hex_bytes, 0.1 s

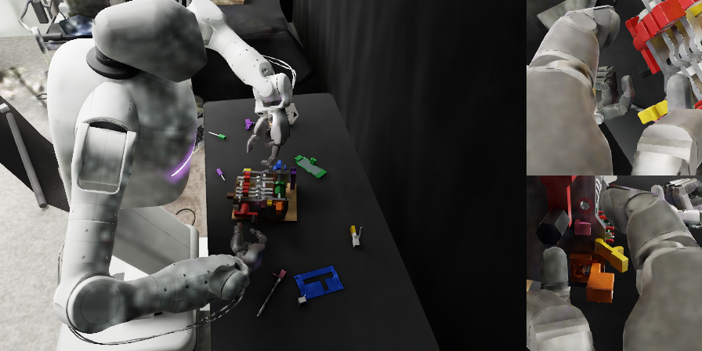R -52 956 680, -25 21 94, -75 -67 -5, 37, tips -49 -72 199, -46 -118 199, -24 -78 97, -5 -82 91, 16 -87 80. L -19 867 907, -63 72 -28, 77 55 -33, 47, tips -50 67 199, -48 123 199, -25 77 99, -5 79 94, 14 83 85. Camera 1058, 0 73 69, 100 0 0

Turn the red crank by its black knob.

8027FB81480D7CB82590680080080080080080080080080080080080080080080080080080080080080079D800800800800800800800800800800800800800800800
